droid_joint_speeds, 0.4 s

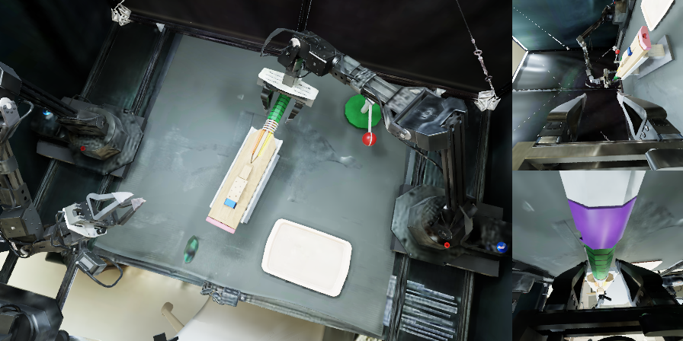R joints -31 37 -25 25 87 68, 167 2 110, -43 8 -90, -20 -98 1, 52. L joints -79 7 39 71 108 -49, -157 240 248, 60 -80 1, 0 -1 -100, 62. Camera -204 -40 936, 24 7 -97, 26 -97 0

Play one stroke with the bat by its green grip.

[0.00, 0.00, 0.00, 0.00, 0.00, 0.00, 0.15, 0.00, 0.00, 0.00, 0.00, 0.00, 0.00, 0.00]
